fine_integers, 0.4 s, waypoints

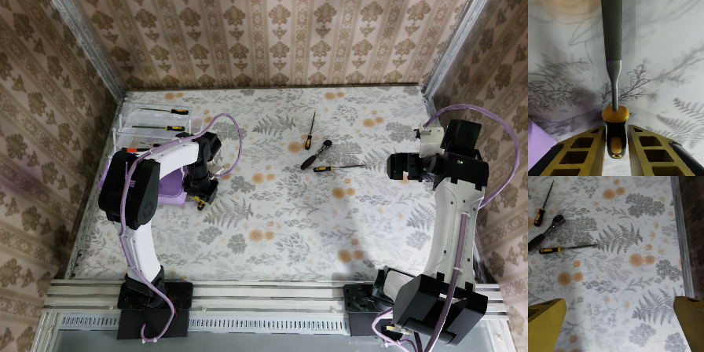R 281 -370 226, 57 -1 -82, 0 -100 1, 93. L 284 204 17, -18 7 -98, -37 -93 0, 16. Camera -150 -38 954, 48 5 -87, 2 -100 -5
28084,-37027,22609,29950,34,9275,9295,28405,20370,1673,-30405,5769,3032,1585

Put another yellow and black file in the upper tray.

28091,-37012,22594,29948,50,9264,9300,32612,23637,18608,-28426,12439,-1130,0
